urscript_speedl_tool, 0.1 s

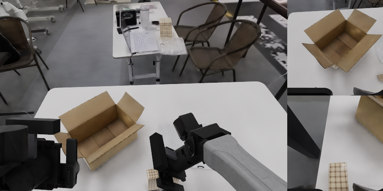R 43 581 220, -69 72 -9, -9 4 100, 74. L -215 437 192, 5 68 73, 100 0 -7, 74. Camera 655, -2 70 72, 100 3 0

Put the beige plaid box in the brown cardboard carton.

speedl(in_tool([0.028, 0.002, -0.129, -0.43, -0.22, 0.47]), a=5) # right
rq_move(0) # right
speedl(in_tool([-0.009, 0.105, 0.055, -0.50, -0.11, 0.47]), a=5) # left
rq_move(1) # left
